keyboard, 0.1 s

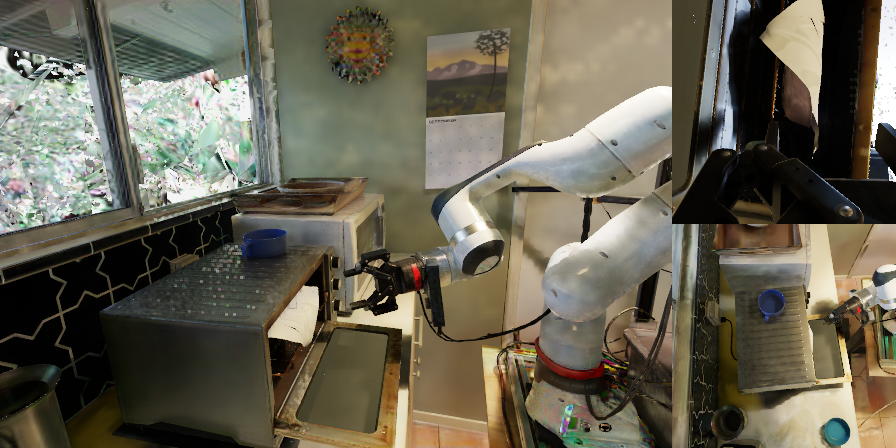R 17 309 665, -97 16 -18, -16 -99 -4, 76. Camera 512, -1 23 97, 100 3 0

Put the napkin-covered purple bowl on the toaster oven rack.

> x1
